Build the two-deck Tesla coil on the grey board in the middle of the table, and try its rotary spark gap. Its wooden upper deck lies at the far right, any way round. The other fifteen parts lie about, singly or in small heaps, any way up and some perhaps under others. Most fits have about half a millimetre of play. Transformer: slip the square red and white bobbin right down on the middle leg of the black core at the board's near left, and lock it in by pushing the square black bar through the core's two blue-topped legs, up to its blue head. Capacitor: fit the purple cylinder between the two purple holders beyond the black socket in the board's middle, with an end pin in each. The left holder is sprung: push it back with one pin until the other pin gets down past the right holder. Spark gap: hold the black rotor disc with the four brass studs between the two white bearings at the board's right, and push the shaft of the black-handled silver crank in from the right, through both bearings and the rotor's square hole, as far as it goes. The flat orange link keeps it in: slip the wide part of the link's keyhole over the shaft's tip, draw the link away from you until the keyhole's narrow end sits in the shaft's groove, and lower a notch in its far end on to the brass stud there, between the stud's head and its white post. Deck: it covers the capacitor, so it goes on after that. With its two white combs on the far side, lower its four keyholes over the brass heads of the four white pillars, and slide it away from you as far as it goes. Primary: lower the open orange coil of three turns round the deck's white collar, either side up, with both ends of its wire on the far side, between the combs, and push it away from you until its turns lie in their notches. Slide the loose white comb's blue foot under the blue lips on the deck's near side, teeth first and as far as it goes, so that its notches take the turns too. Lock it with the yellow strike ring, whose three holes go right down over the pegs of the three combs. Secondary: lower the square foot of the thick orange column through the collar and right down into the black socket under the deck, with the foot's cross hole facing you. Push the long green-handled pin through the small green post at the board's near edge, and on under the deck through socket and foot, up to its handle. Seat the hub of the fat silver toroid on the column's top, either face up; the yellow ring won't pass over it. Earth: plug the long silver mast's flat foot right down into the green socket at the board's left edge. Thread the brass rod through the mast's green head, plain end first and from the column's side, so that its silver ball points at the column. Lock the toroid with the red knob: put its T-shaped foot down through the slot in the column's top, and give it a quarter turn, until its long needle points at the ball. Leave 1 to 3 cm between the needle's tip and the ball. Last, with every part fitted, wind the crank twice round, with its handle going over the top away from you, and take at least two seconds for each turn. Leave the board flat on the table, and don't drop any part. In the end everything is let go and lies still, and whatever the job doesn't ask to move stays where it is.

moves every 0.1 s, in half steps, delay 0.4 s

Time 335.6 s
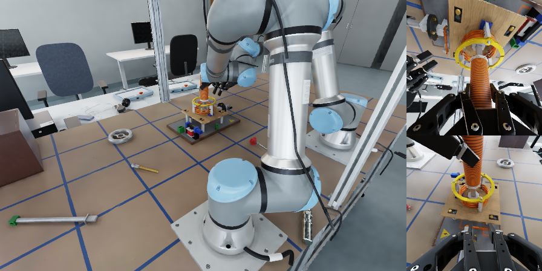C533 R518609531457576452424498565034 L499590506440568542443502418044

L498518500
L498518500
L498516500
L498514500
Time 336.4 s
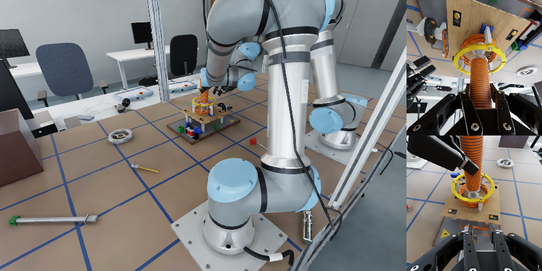C533 R518609531457576452424498565034 L499594506440568543443502418044

L498510502
L498512502
L498514500
L498516500
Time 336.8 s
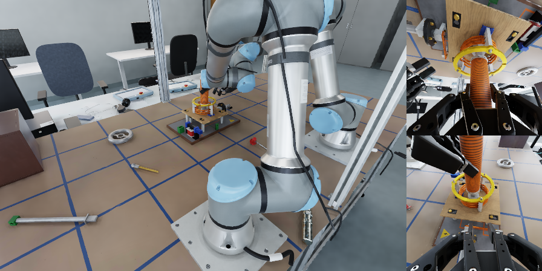C533 R518609531457576452424498565034 L499596506440568543443502418044

L498512500
L498512500
L498512500
L498512500
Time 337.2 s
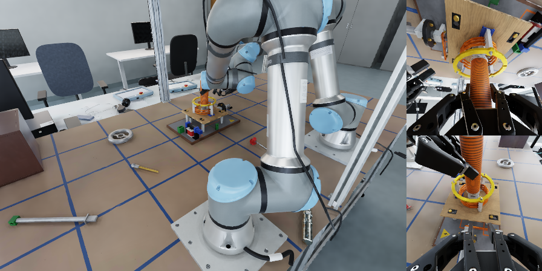C533 R518609531457576452424498565034 L499597506440568543443502418044

L498510500
L498510502
L498510502
L498508502
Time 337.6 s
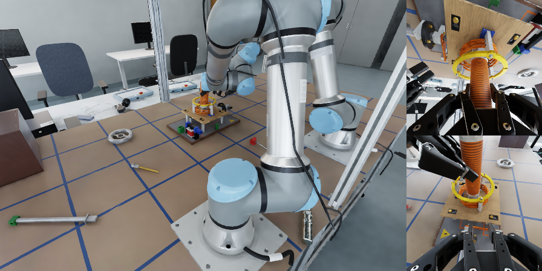C533 R518609531457576452424498565034 L499599506440568543443502418044

L498508500
L498508500
L498508500
L498508500
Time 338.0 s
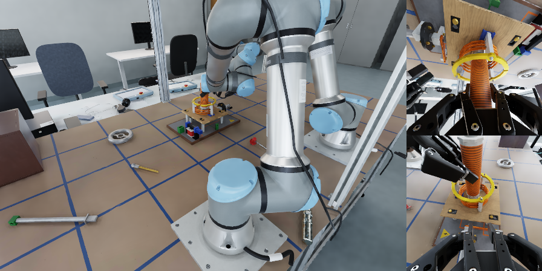C533 R518609531457576452424498565034 L500600506440568542443502418044

L498506502
L498506502
L498506502
L498506500
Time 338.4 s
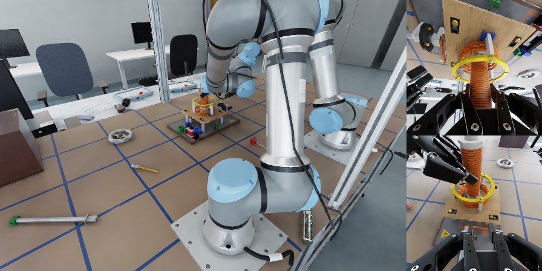C533 R518609531457576452424498565034 L500601506440568543443502418044

L498506500
L498504500
hold
hold
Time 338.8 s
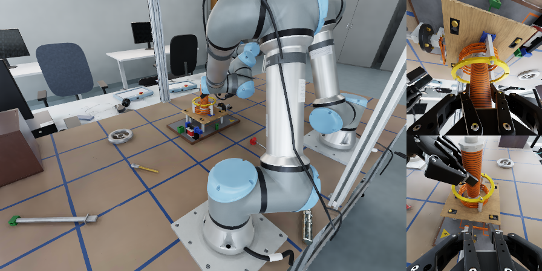C533 R518609531457576452424498565034 L499602506440568542443502418044

hold
hold
L498500500500500500514
L498500500500500500514
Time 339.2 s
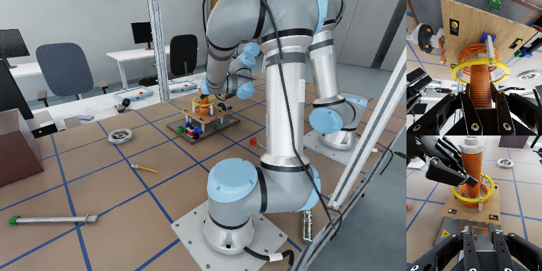C533 R518609531457576452424498565034 L499602506440568543443502418044

L500500500500500500514
L500500500500500500514
L500500500500500500514
hold
hold
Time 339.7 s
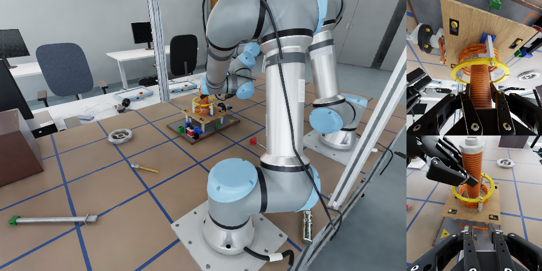C533 R518609531457576452424498565034 L499603506440568542443502418044

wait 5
L507492495
L514484490
L521476486
L521474486
L521468486
L519464485
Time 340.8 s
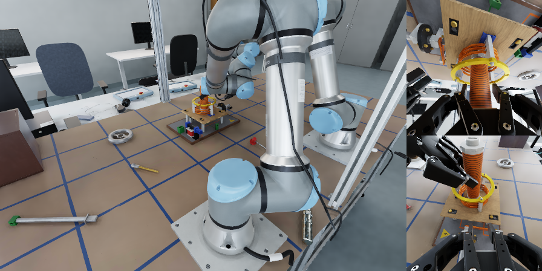C533 R518609531457576452424498565034 L499602505440568542443502418058

L519460487
L519456487
L519454487
L519454487
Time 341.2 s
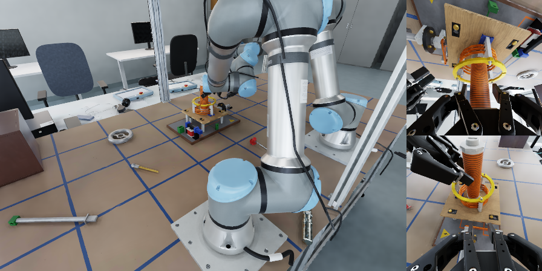C533 R518609531457576452424498565034 L502599504440568542443502418058

L514452490
L511450494
L507448495
L507448497
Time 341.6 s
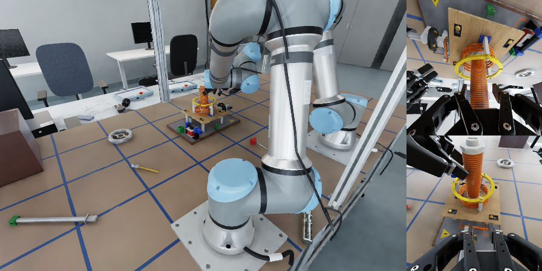C533 R518609531457576452424498565034 L504594502440568542443501418058

L505446497
L505446497
L504454499
L502454498
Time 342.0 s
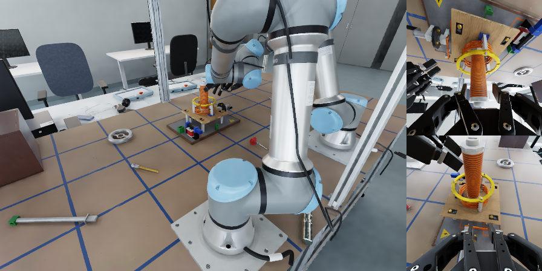C533 R518609531457576452424498565034 L505589501440568542443501418058

L502454500
L502452500
L502450500
L500448500
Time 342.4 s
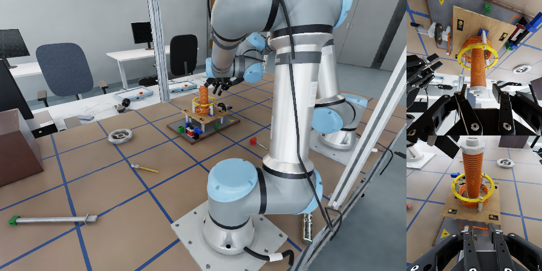C533 R518609531457576452424498565034 L506583501440568542443501418058

L500454500
L500466500
L500478500
L500486500
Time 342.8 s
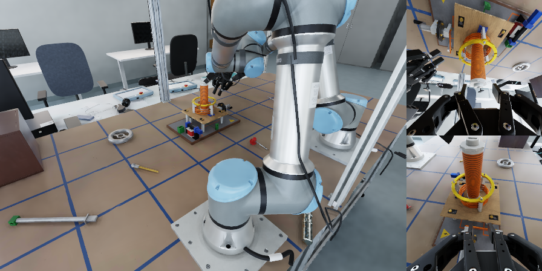C533 R518609531457576452424498565034 L506578501440568542443501418058

L500492500
L500494500
hold
hold
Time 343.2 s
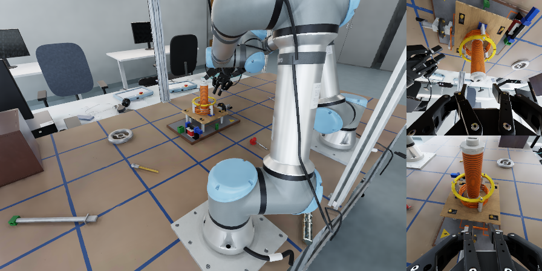C533 R518609531457576452424498565034 L506574501440568542443501418058

hold
hold
hold
L502490500
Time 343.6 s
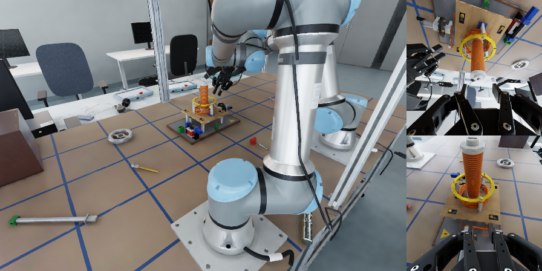C533 R518609531457576452424498565034 L506573501440568542443502418058

L502478500
L500466500
L500462500
L500456500
L500454500
L500452500
L500452500
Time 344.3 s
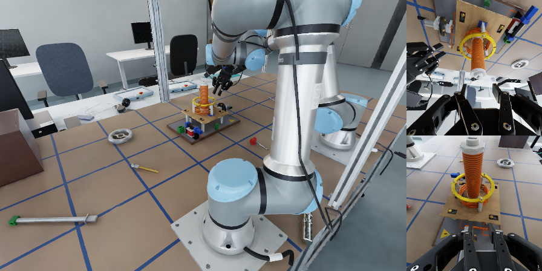C533 R518609531457576452424498565034 L506571501440568542443502418058

L500450500
L500456500
L500468500
L500480500
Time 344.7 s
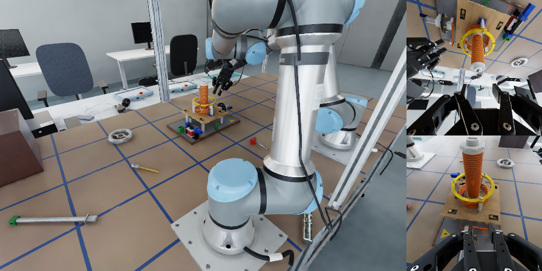C533 R518609531457576452424498565034 L506565501440568542443502418058

L502490500
L502494500
hold
hold
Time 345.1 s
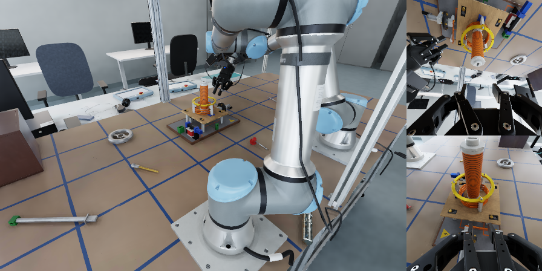C533 R518609531457576452424498565034 L506561501440568542443502418058

hold
hold
L486510499
L451530503494496497500
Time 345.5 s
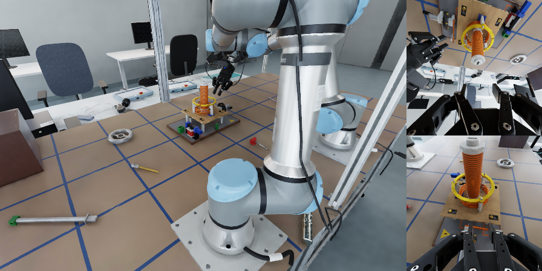C533 R518609531457576452424498565034 L506560501440568542443502418058

L393562507487492494500
L326600505478486488500
L259638495471482480500
L296618493475486483500
L255638473474482477500
L316606474481488482500
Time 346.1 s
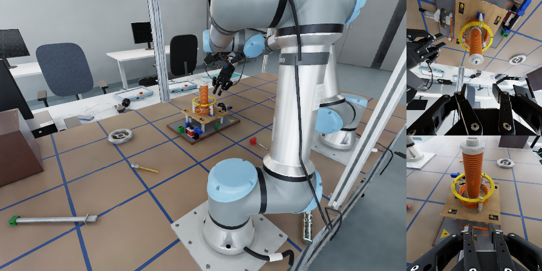C533 R518609531457576452424498565034 L498564501441570539445500416058

L269632450478484476500
L323602457483488481500
L271630428482484474500
L324600439487486479500
